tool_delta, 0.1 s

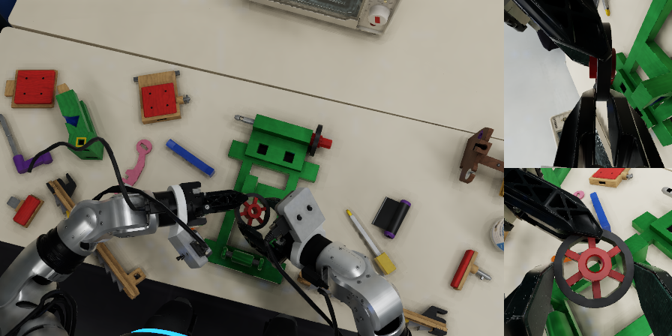R 7 709 119, -71 44 54, 69 29 66, 55. L -19 704 141, 90 39 20, -40 91 3, 8. Camera 808, 0 97 26, 100 0 0

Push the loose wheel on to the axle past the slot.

R500500500500500500513 L500500500500500500492
